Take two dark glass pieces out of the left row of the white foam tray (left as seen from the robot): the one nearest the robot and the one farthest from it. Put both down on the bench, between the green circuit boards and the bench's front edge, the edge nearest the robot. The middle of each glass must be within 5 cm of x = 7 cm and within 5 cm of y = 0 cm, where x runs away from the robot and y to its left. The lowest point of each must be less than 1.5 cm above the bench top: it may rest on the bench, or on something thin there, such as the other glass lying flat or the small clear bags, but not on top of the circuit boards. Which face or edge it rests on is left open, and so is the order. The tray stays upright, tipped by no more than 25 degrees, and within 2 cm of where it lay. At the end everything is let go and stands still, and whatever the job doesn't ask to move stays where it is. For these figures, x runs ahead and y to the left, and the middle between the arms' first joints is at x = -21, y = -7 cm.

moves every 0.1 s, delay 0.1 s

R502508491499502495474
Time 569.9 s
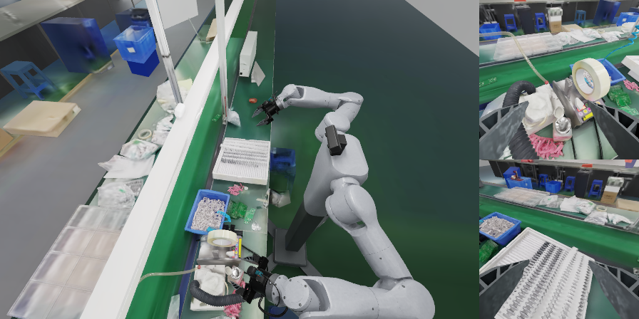C551 R521705493420556479474499597078e648671488 L498709293430560538547499588079e619681270

R503516482499503490474
R505526466498504483485
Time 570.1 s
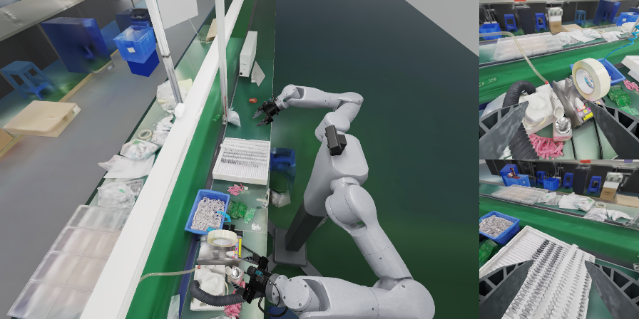C551 R522708490423562482478501597054e648671488 L498709293430560538547499588079e619681270

R506533457497505478500
R505535451497504477500
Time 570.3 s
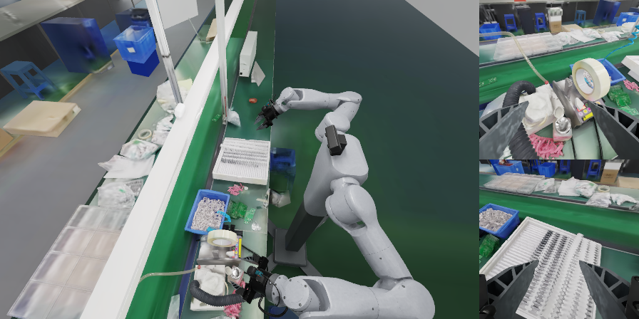C551 R524715483434573484484507599053e644671491 L498709293430560538547499588079e619681270

R504534451498504477500e460485524
R505534452498504477500e450479525
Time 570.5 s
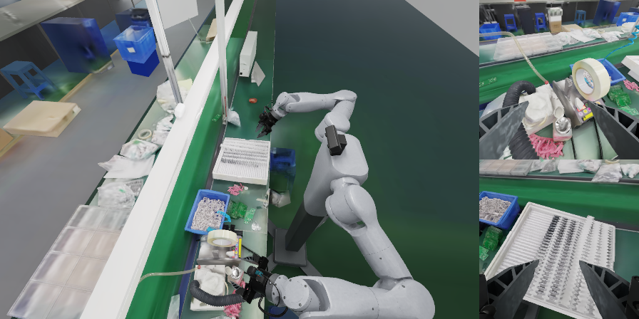C551 R524720476442580485490511599053e640670494 L498709293430560538547499588079e619681270

R508538451498503475500
R507540453498503475500
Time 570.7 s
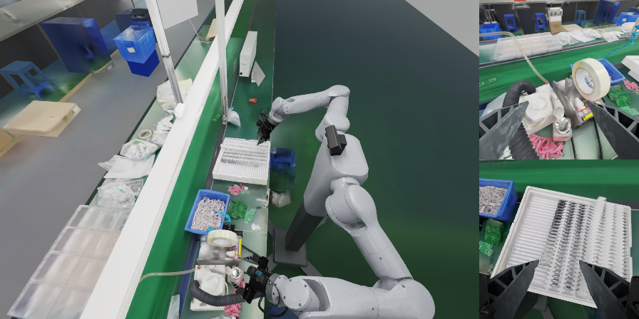C551 R526727468456588485497515599053e630666498 L498709293430560538547499588079e619681270

R505541456498503476500
R503541469498503479500
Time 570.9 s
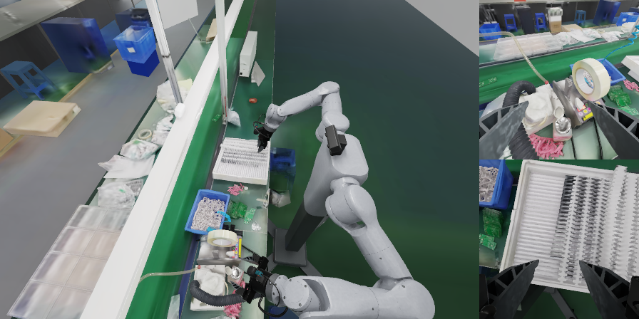C551 R527735459471594485504517598053e617664502 L498709293430560538547499588079e619681270

R500538480498502482500
R498529490500501490500
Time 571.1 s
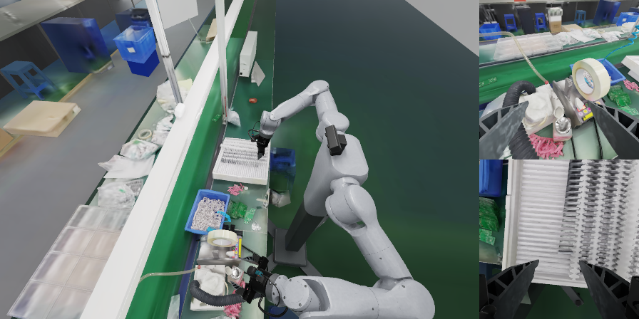C551 R528743454484597484509518598053e605663503 L498709293430560538547499588079e619681270

R498520494501500497500
R501510496
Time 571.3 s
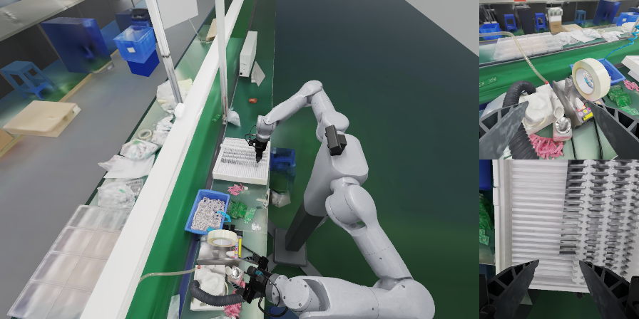C551 R527748452489598484511517598053e599664503 L498709293430560538547499588079e619681270

R502504499
hold
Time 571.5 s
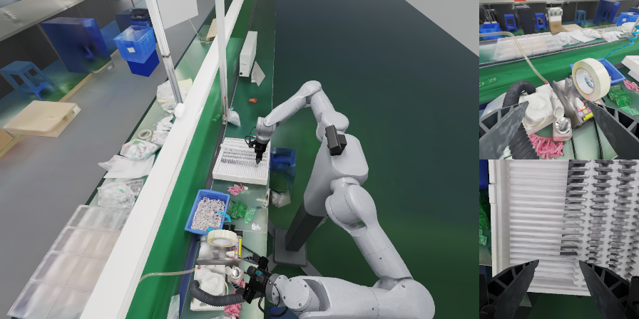C551 R527749452489598484511517598053e598664502 L498709293430560538547499588079e619681270

hold
R502511502
R504520505
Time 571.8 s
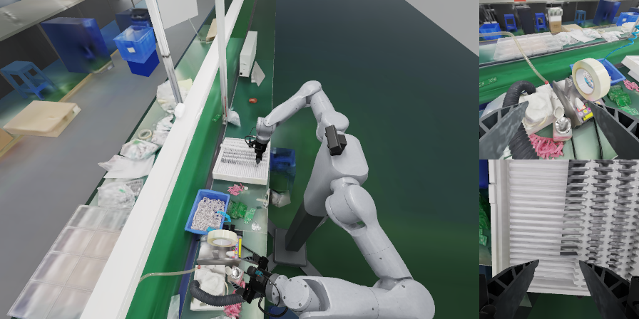C551 R527750452489598484511517598053e598664502 L498709293430560538547499588079e619681270

R505519503
R502514499
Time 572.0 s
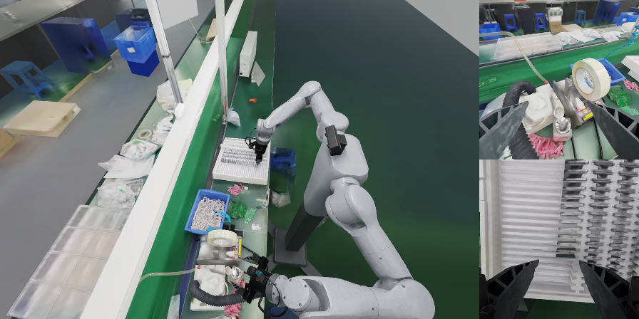C551 R528754453489598484511517598053e598665502 L498709293430560538547499588079e619681270

R500510497
R500510498
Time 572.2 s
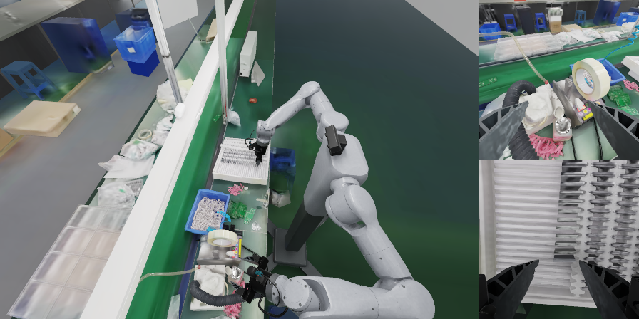C551 R528756453489598484511517598053e597665502 L498709293430560538547499588079e619681270

R500509498
R500508498
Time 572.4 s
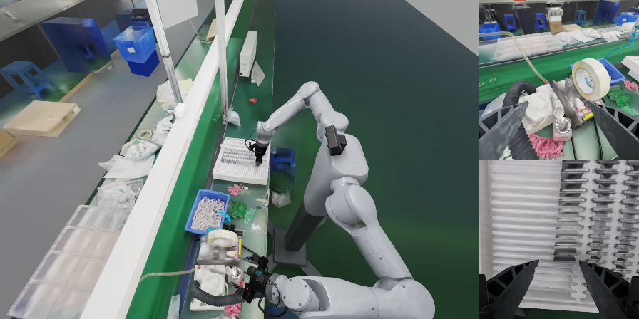C551 R527758453489598484511517598053e596665502 L498709293430560538547499588079e619681270

R500506498
R500505499
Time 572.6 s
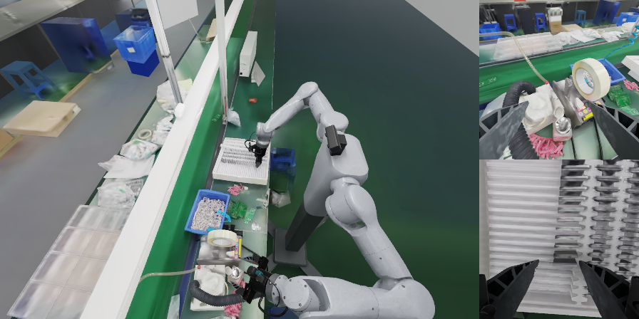C551 R527759452489598484511517598053e596666502 L498709293430560538547499588079e619681270

R500503499
hold
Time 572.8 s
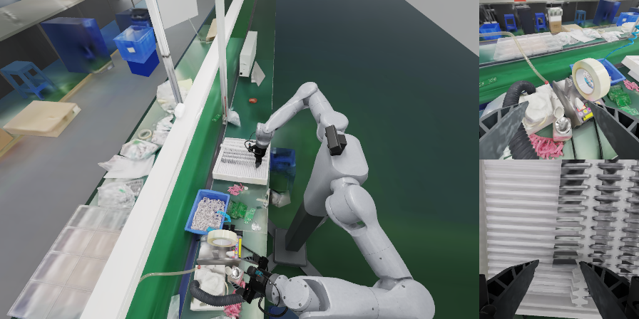C551 R527760452489598484511517598053e595666502 L498709293430560538547499588079e619681270

hold
hold
R501500499500500500462
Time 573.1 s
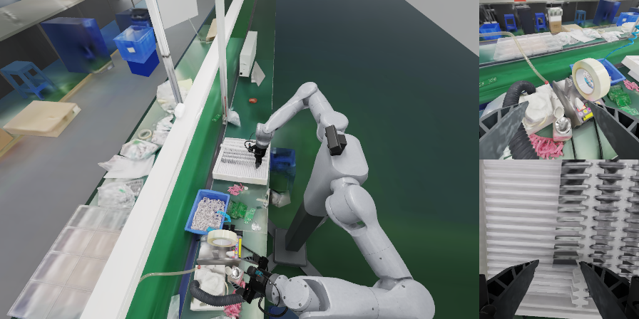C551 R527760452489598484511517598053e595666502 L498709293430560538547499588079e619681270

R500500500500500500462
R501500500500500500476
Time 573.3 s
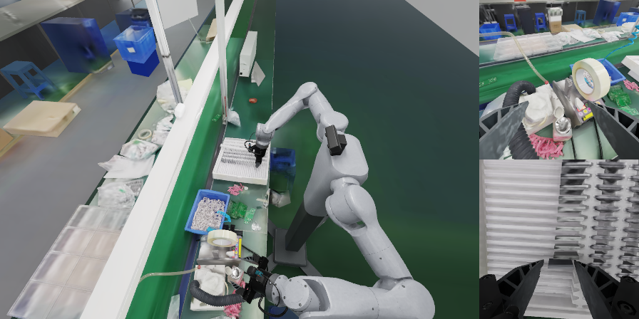C551 R527760452489598484511517598031e595666502 L498709293430560538547499588079e619681270

R501500500500500500485
R500500500500500500485
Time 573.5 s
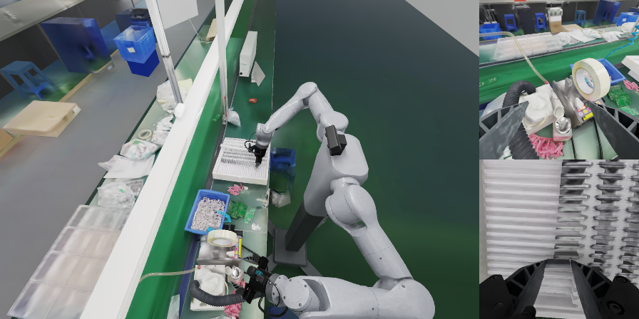C551 R527760452489598484511517598031e595666502 L498709293430560538547499588079e619681270

R500500500500500500485
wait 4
R500498501
R500497501
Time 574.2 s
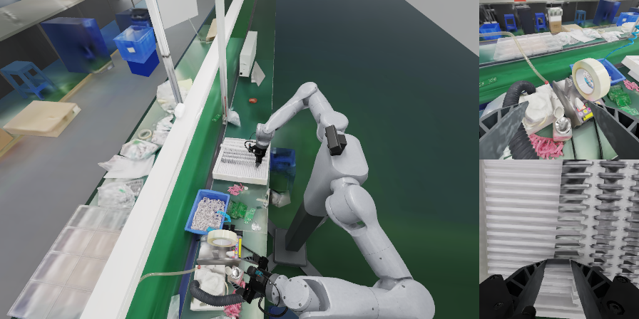C551 R527760452489598484511517598031e595666502 L498709293430560538547499588079e619681270

R500494501
R499491501
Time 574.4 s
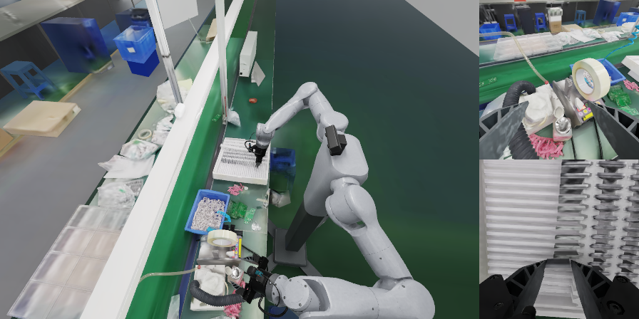C551 R528760452489598484511517598031e595666502 L498709293430560538547499588079e619681270

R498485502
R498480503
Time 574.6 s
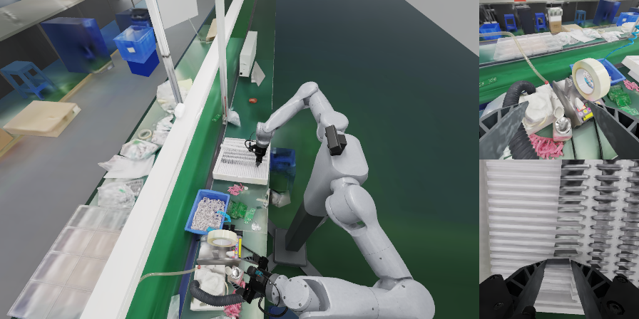C551 R528757452490598484511517598025e597665502 L498709293430560538547499588079e619681270

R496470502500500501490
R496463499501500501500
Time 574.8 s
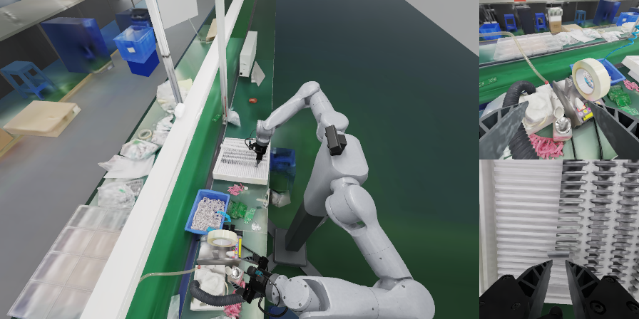C551 R528752453491598484511517598016e598664502 L498709293430560538547499588079e619681270

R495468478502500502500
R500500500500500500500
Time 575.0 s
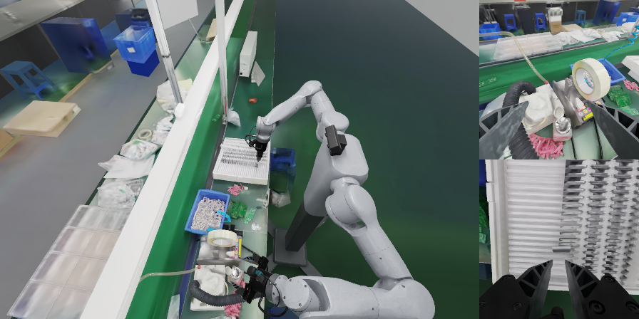C551 R528747452490598485512516598016e598664502 L498709293430560538547499588079e619681270

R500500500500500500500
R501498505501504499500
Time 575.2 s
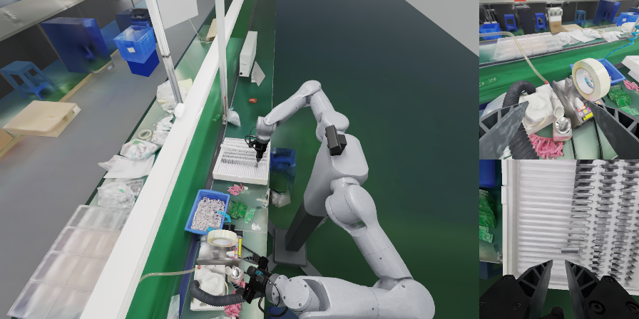C551 R528747451490598485511516598016e597663502 L498709293430560538547499588079e619681270

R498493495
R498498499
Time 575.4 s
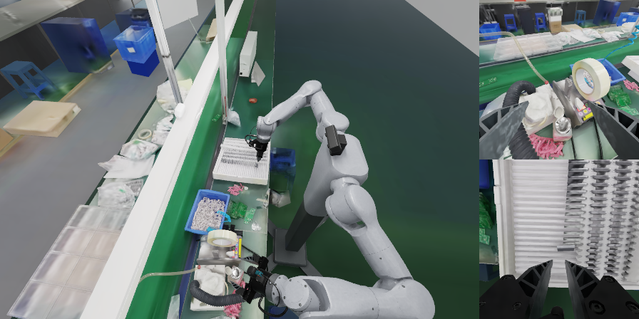C551 R528746451490598485513516598016e598663502 L498709293430560538547499588079e619681270

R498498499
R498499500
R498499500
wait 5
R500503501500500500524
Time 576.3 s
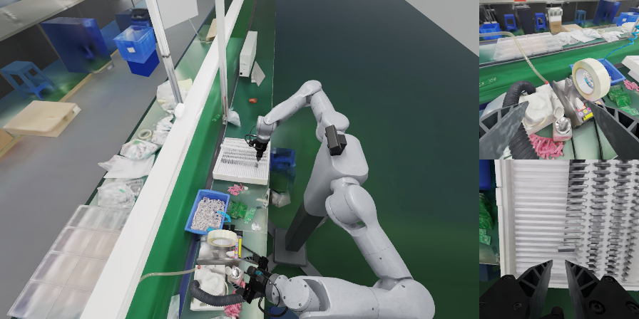C551 R528746451490598485513516598016e598663502 L498709293430560538547499588079e619681270

R500507503500499500524
R502513504499499500514
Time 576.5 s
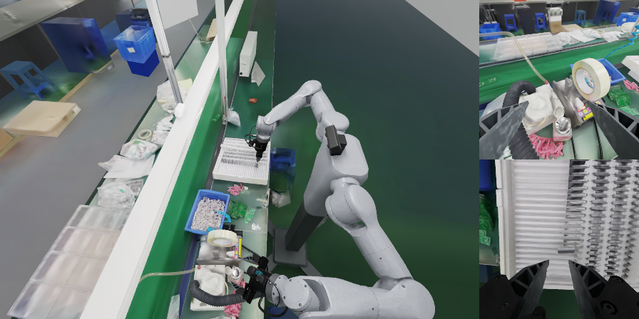C551 R527746451489598485512516598032e598663502 L498709293430560538547499588079e619681270

R504517505499498500500
R505515506
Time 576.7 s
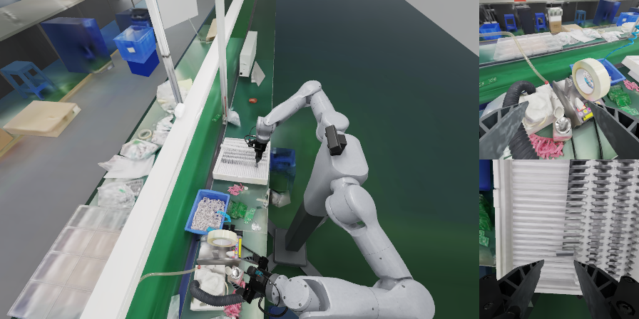C551 R526748452488598485510517598039e598664502 L498709293430560538547499588079e619681270

R505512505
R504507503
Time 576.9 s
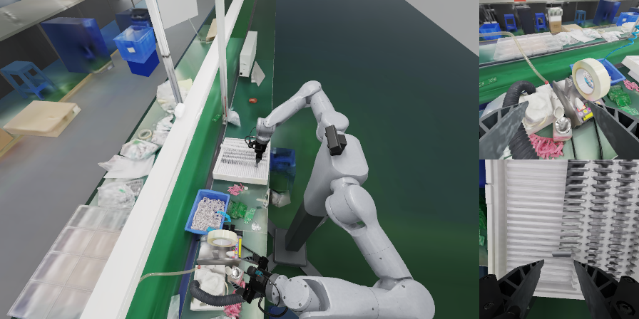C551 R527751453488598484510517598039e598664502 L498709293430560538547499588079e619681270

R503504501
R502502501
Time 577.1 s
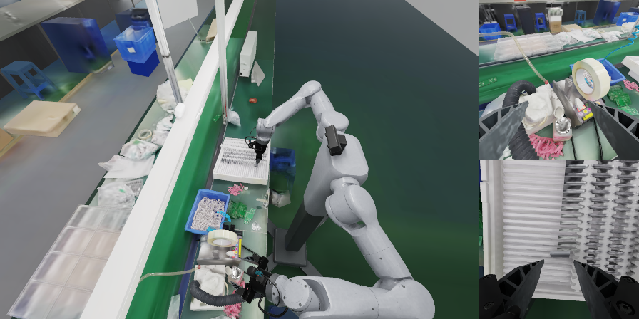C551 R527752453489598484510517598039e598664502 L498709293430560538547499588079e619681270

R502502501
R503502500
R503502500
R502501500
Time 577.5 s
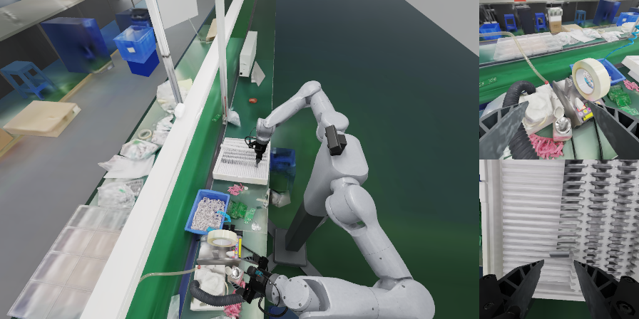C551 R527752453489598484510517598039e598664502 L498709293430560538547499588079e619681270

hold
hold
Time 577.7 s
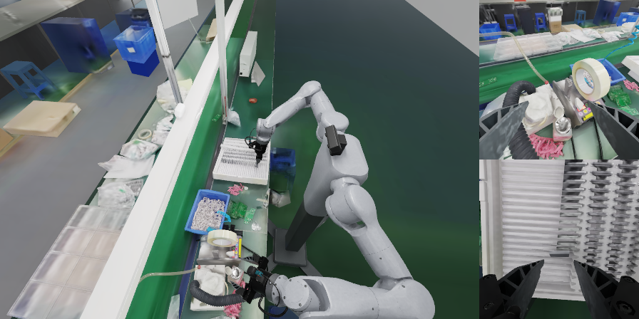C551 R527752453489598484510517598039e598664502 L498709293430560538547499588079e619681270

R501505500
R502509500499499500500
R501512499
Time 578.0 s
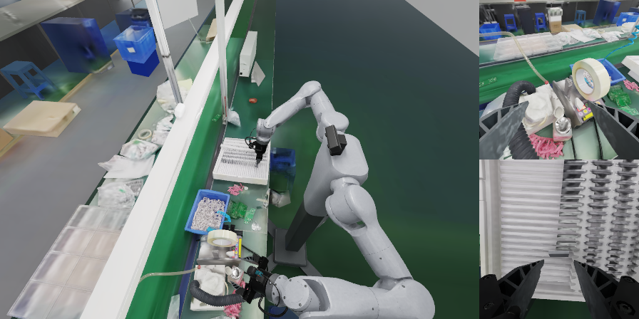C551 R528753453489598484510517598039e598665502 L498709293430560538547499588079e619681270

R500512499
R499511498
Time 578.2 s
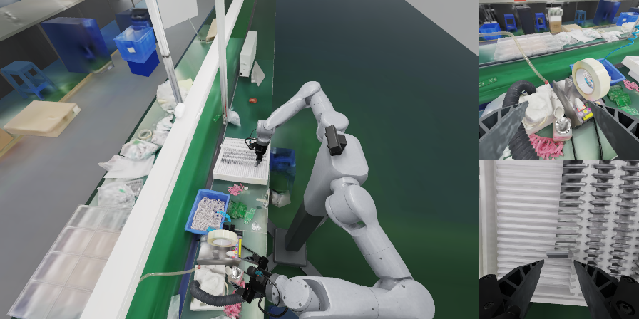C551 R528755453489598483510518598039e598665502 L498709293430560538547499588079e619681270

R499509498
R499508498
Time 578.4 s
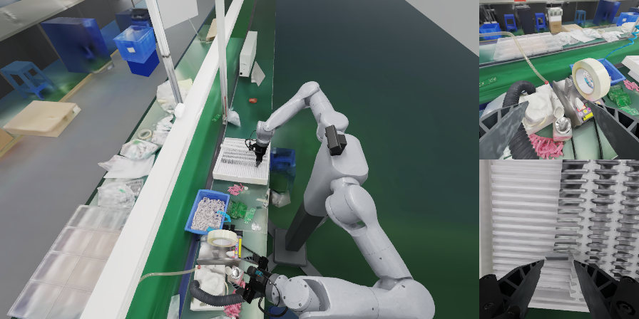C551 R528757453489598483510518598039e597665502 L498709293430560538547499588079e619681270

R499507498
R499505498
